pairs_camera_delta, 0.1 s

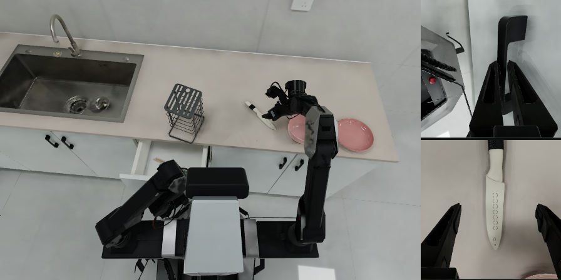R 263 -126 1111, -37 0 93, 78 -55 31, 71. L -209 247 1131, -19 -10 98, 9 -99 -8, 8. Camera 988, 2 -48 -88

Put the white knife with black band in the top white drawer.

R: position x=-1 y=+2 z=+5 rotation rx=-0.5 ry=+0.0 rz=-0.3 grip=-2 | L: position x=-1 y=+3 z=+2 rotation rx=-0.9 ry=-0.1 rz=+0.1 grip=-8
